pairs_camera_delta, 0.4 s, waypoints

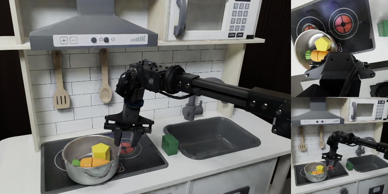R -42 90 505, -20 86 48, 97 12 19, 22. Camera 351, 4 -93 -38

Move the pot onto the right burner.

position x=-8 y=+1 z=-4 rotation rx=-0.7 ry=+0.0 rz=+0.6 grip=-1
